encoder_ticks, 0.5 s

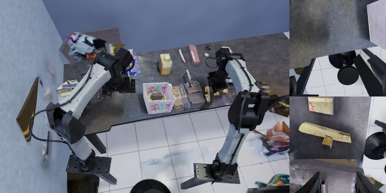R joints 1 118 107 -76 1 76, 408 -306 122, 6 -1 -100, -97 -26 -5, 40. L joints -27 97 102 -87 0 -34, 289 163 220, 11 -6 -99, 11 -99 7, 98. Camera -142 26 927, 51 3 -86, 7 -100 0
2058,3385,3260,1187,2059,2916,40,1740,3154,3210,1053,2044,1662,98

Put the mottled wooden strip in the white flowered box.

2073,3465,3335,1162,2079,3047,40,1740,3154,3209,1053,2045,1662,98
